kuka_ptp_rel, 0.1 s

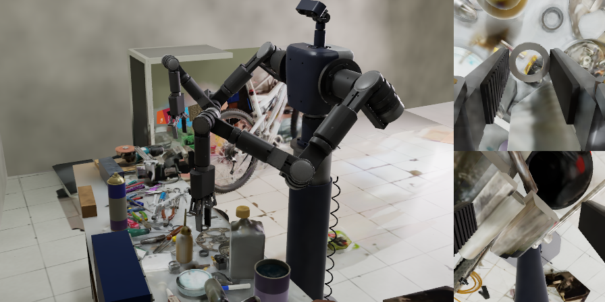R joints -53 67 94 -103 26 145 48, 447 -429 188, -7 1 -100, -72 -70 5, 75. L joints -137 -80 127 -81 -37 113 20, 583 345 144, 0 -2 -100, -84 -53 1, 33. Camera 994 1675 901, -32 -88 -34, -94 35 0

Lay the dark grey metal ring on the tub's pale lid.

L: PTP_REL {A1 -0.11, A2 1.57, A3 -1.10, A4 5.04, A5 0.53, A6 -3.89, A7 2.21}
L: GRIP(27.5)
